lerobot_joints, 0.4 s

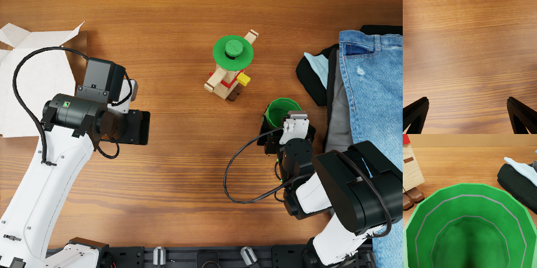R joints 17 107 10 75 16 8, 345 -198 50, 93 -2 -36, -3 -100 -1, 88. L joints -14 79 67 -61 4 -8, 280 174 166, 26 -13 -96, -11 -99 10, 78. Camera 29 35 866, 32 -3 -95, -1 -100 2
{"right_j1.pos": 17.2, "right_j2.pos": 107.0, "right_j3.pos": 10.1, "right_j4.pos": 74.7, "right_j5.pos": 16.0, "right_j6.pos": 7.7, "right_grip.pos": 97, "left_j1.pos": -13.5, "left_j2.pos": 79.5, "left_j3.pos": 66.7, "left_j4.pos": -61.1, "left_j5.pos": 3.7, "left_j6.pos": -7.8, "left_grip.pos": 85}

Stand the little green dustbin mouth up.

{"right_j1.pos": 17.4, "right_j2.pos": 107.0, "right_j3.pos": 9.6, "right_j4.pos": 75.3, "right_j5.pos": 16.4, "right_j6.pos": 7.1, "right_grip.pos": 100, "left_j1.pos": -18.2, "left_j2.pos": 44.8, "left_j3.pos": 21.5, "left_j4.pos": -5.7, "left_j5.pos": 0.1, "left_j6.pos": -7.3, "left_grip.pos": 85}
